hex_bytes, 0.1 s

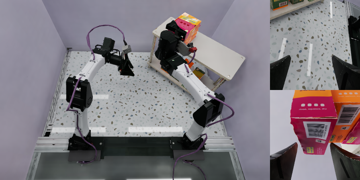R 207 511 633, 55 1 83, 2 100 -2, 65. L 5 737 533, 94 34 -5, 8 -38 -92, 86. Camera 962, 3 88 48, 100 -3 0

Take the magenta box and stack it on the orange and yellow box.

8008007E8800800800371800800800800800800000
